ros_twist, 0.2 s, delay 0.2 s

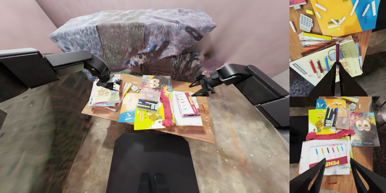R 497 -239 167, 3 58 -81, 100 -6 0, 63. L 543 276 134, -3 0 -100, -97 25 3, 7. Base. Camera 217 23 572, 51 4 -86, 2 -100 -4

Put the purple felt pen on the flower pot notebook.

right_twist: {linear: {x: 0.000, y: 0.000, z: 0.000}, angular: {x: 0.00, y: 0.00, z: 0.00}}
right_gripper: {position: 0.063}
left_twist: {linear: {x: 0.017, y: 0.078, z: -0.074}, angular: {x: 0.02, y: -0.01, z: 0.13}}
left_gripper: {position: 0.005}
cmd_vel: {linear: {x: 0.000, y: 0.000}, angular: {z: 0.00}}
